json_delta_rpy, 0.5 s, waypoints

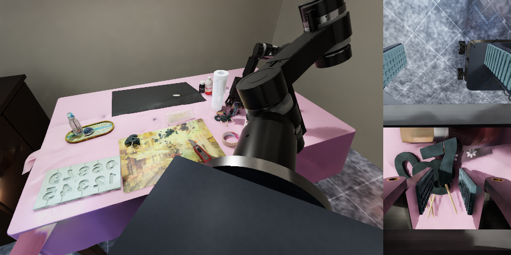R 224 -884 40, 19 7 -98, -86 -46 -20, 30. L 367 432 181, 0 1 -100, -1 -100 -1, 84. Base. Head -65 40. Camera 72 -51 642, 32 -68 -65, -91 -42 -1

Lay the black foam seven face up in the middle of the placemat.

{"right": {"position": {"x": 1.3, "y": 0.9, "z": -5.0}, "grip": 0.35}, "left": {"position": {"x": 0.1, "y": 0.0, "z": 0.0}, "rotation": {"roll": 0.0, "pitch": 0.0, "yaw": -0.1}}}
